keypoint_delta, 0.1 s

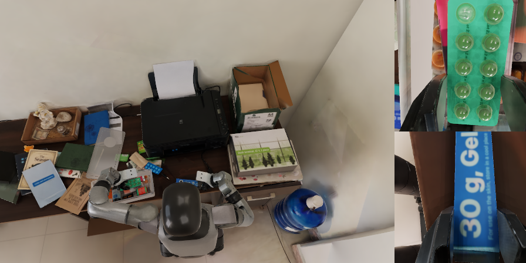R -1 1114 372, -67 73 7, 11 0 99, 31. L -348 1085 363, 23 97 6, 29 -1 -96, 41. Camera 1131, 0 85 52, 100 0 0

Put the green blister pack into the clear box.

R500503500499500485502501509 L499501499507500488497500516
